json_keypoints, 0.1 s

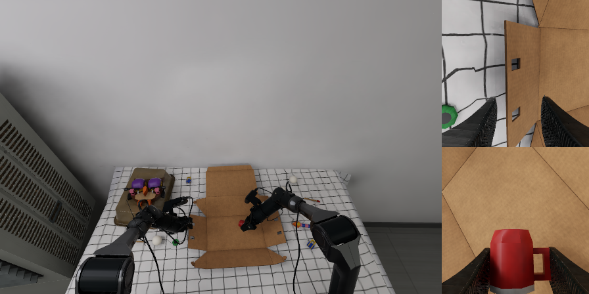R 305 -59 58, -13 55 -82, 76 -48 -44, 45. L 276 195 88, 19 -45 -87, 6 -88 47, 37. Camera -67 48 936, 69 1 -73, 1 -100 0
{"right": {"points": [321.2, -124.6, 156.4, 280.4, -43.1, 71.9, 329.8, -73.9, 43.2]}, "left": {"points": [252.5, 248.5, 192.3, 277.6, 169.5, 101.0, 274.3, 219.5, 74.4]}}

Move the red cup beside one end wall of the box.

{"right": {"points": [316.4, -139.8, 160.7, 282.4, -51.6, 80.7, 319.1, -87.9, 48.3]}, "left": {"points": [252.8, 248.6, 192.3, 277.7, 169.9, 100.9, 274.5, 219.2, 74.7]}}
